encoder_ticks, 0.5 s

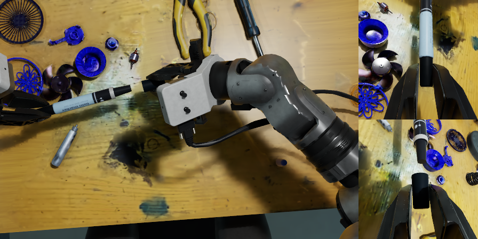R joints -36 -36 37 -5 -1 2 52, 254 10 81, 11 80 -59, 89 18 41, 16. L joints -36 75 -40 15 -45 10 -74, 228 169 83, -7 -79 -60, -92 -18 34, 13. Camera 155 -5 721, 7 -2 -100, -7 -100 2
1636,1642,2468,1994,2032,2073,2634,16,1636,2903,1596,2218,1537,2166,1202,13

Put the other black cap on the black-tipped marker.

1632,1658,2472,2007,2031,2073,2632,0,1642,2910,1598,2188,1527,2184,1225,0
